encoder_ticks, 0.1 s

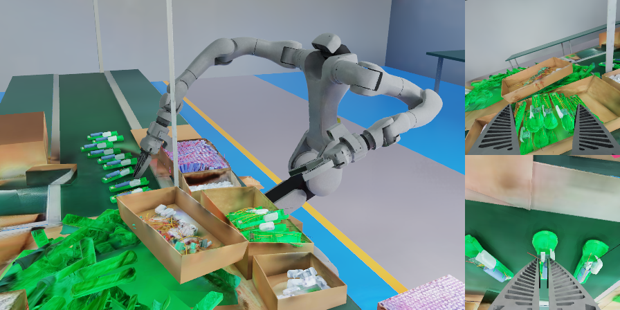R joints 19 -27 -144 -66 -40 23 13, 733 -229 38, 50 6 -86, -12 99 0, 14. L joints 158 -5 -54 -157 -26 12 -31, 312 410 226, 94 -3 -35, -13 -95 -28, 119. Camera 1006 1684 818, -32 -88 -34, -94 34 0
2264,1744,410,1296,1589,2308,2191,14,3844,1994,1428,260,1755,2189,1699,119

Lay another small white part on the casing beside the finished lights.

2264,1744,410,1297,1589,2308,2189,21,3844,1994,1428,260,1755,2189,1699,119
